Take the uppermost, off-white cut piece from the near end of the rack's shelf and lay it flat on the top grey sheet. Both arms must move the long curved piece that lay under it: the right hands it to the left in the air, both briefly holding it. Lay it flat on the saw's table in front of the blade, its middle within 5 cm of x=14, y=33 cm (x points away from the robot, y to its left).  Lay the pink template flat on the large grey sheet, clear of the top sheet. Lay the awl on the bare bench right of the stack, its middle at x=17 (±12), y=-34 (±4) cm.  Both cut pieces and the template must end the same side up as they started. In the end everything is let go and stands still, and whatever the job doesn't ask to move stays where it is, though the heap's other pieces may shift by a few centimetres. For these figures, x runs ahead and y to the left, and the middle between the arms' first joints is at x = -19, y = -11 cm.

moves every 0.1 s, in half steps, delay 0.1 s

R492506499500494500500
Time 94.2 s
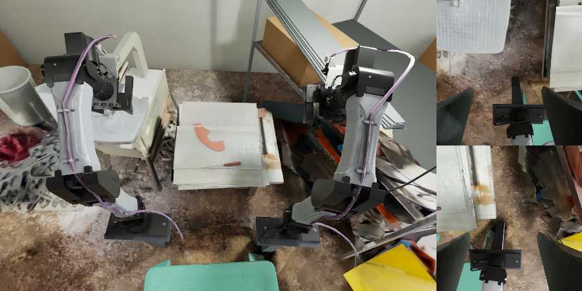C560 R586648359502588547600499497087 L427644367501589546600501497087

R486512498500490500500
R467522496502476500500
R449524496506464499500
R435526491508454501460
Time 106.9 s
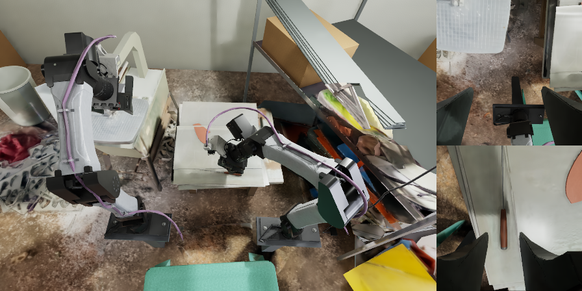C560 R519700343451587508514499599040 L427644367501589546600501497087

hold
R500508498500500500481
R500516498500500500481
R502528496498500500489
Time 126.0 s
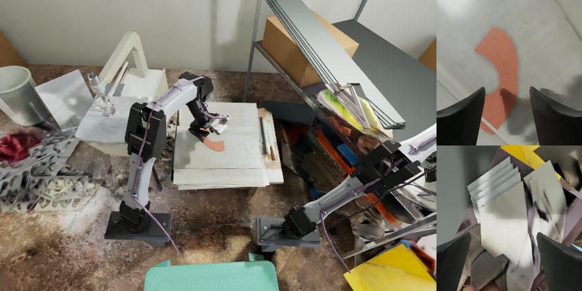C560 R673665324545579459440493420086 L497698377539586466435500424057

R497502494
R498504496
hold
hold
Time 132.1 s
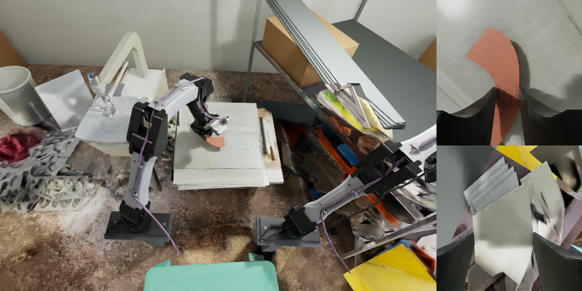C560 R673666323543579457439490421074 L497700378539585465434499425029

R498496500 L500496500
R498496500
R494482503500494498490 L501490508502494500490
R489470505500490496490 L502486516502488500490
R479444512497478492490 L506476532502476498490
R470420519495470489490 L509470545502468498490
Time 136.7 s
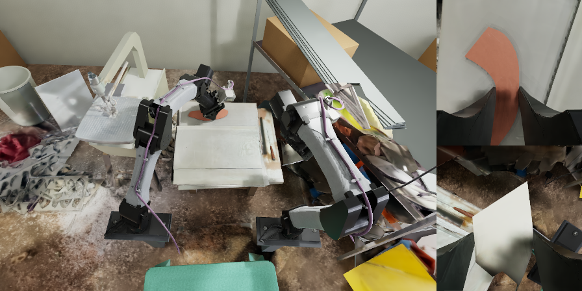C560 R575669347560575527550491414074 L503709412552585513521502402029

R449542528496496504490
R447542526496496504490 L500500500500500500516
R439544529497494506490 L500500500500500500516
R427554534497492506490 L500500500500500500514
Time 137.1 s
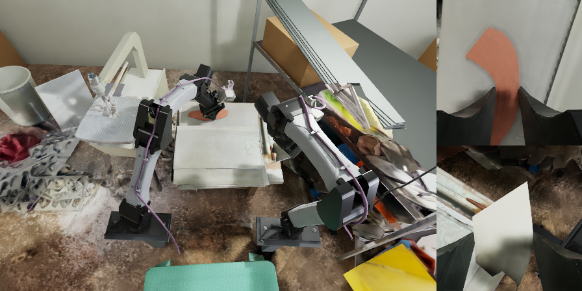C560 R567675353557576531555492417074 L503709412552585513521502402036

R446546524494496505490
R446544522494494505490
R439548529494494505490
R427554534495490507490
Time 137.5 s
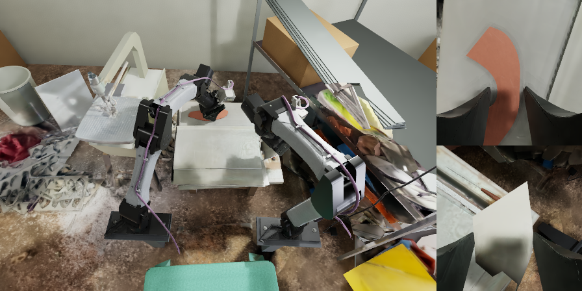C560 R558680358554577534559493420074 L503709412551585513521502402043

R442544524494494505490
R443538526497494506490 L502496502
R433538534499492508490 L502492504
R422544541499490508490 L505486508
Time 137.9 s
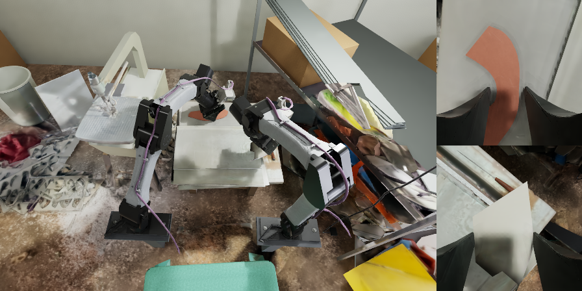C560 R550688362552578535564493423074 L502709412551585512521502402043

R437532531497494508490 L507486509
R437530533499494508490 L507472511
R430532540501492510490 L510460515
R418540545499490510490 L512450519508500497500
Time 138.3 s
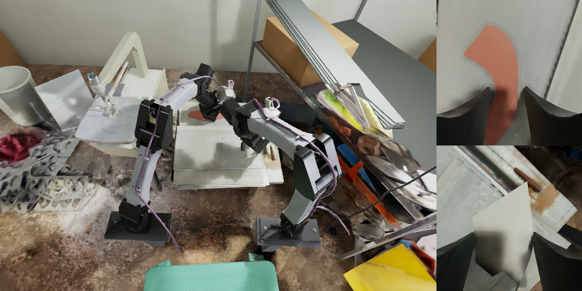C560 R541694367548579537567494426074 L502708412550586510521499402043

R426552536497490506490 L512442519510500497500
R435558533497490506490 L510440515508500497500
R454556521496492504490 L508454513506500497500
R471552511496496504490 L508470513508500495500
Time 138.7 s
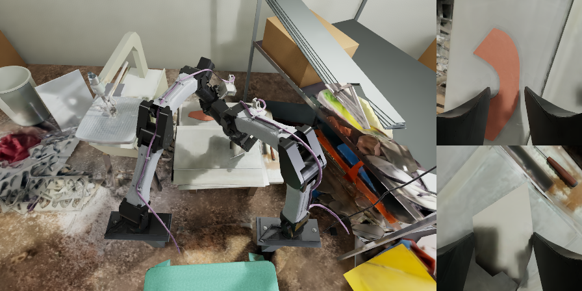C560 R532702373544580540571497429074 L503702413550586511521500402043

R482546500 L507484509506500495500
R491548491492498499490 L507486505
R495546489490498497490 L507486505
R495540489492498497490 L507486505
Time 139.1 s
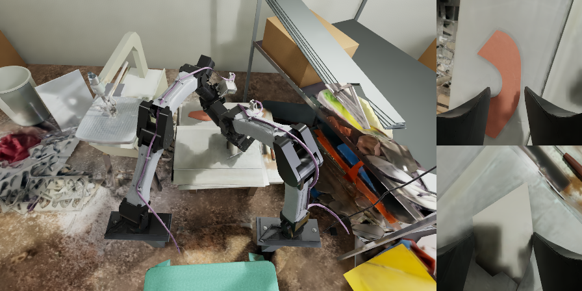C560 R530706375542580542571500430074 L503700413550586511521501402043

R493532491492498497490 L507488505
R493528491492498497490 L506488503
R493526491492498499490 L504488500
R493524491492498499490 L504490500
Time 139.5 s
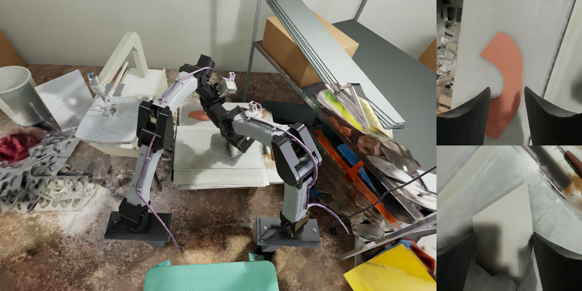C560 R530707375542580542571499430074 L503700414551585512521502402043

R493524491492498499490 L504490500
R495520492494498499490 L502490500
R495512494496498498514 L502490500
R498506496498500500514 L502492500
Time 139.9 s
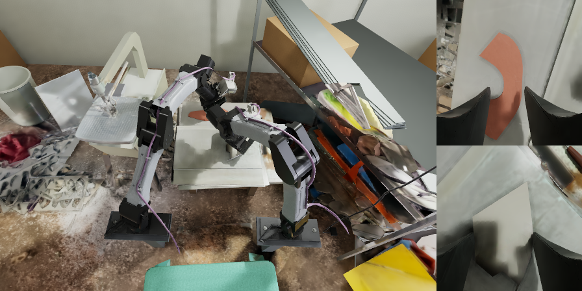C560 R529709374542581540572497430074 L503700414551585512521501402043

R498506498498500500512 L500492500
R500506498 L500492500
R500506498 L500492500
R500506498 L500492500
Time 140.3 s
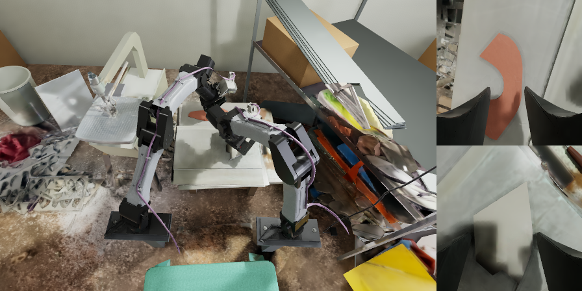C560 R529709374543581541572497430086 L504700414551585512521501402043

R500506498 L500492500
R500506498 L500492500
R496500502 L500494500
R495492509 L500494500
R491478513 L500494500
R488470517 L500494500
R486462522 L498494500
R488460521505500506500 L498496500
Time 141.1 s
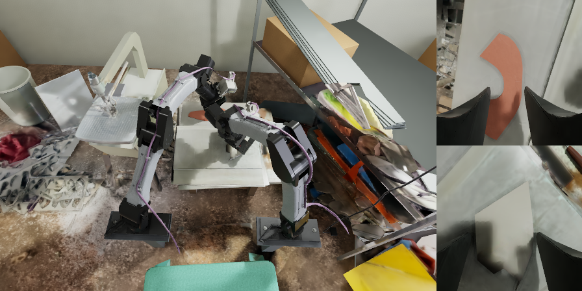C560 R528709374543582538572494431086 L504700414551585513521502402043

R492456521508500503500
R496452523510500503500
R498448522510500503500
R498446522510500503500
